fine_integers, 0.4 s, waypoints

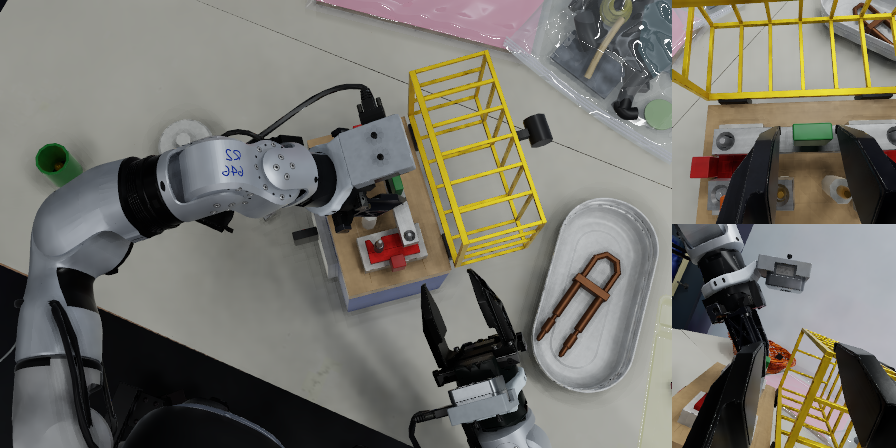R 260 -101 218, 65 67 36, 54 -73 42, 40. L 350 -15 168, 43 -58 -69, -81 -59 -1, 32. Camera 101 -53 940, 24 9 -97, 37 -93 0
26029,-10055,21805,-13168,-9717,-23450,4020,35021,-1485,16761,23215,-11840,9968,3191

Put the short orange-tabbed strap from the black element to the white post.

30843,-11338,25074,-15633,-8510,-20172,4058,32177,1800,17904,23106,-11548,10272,3294
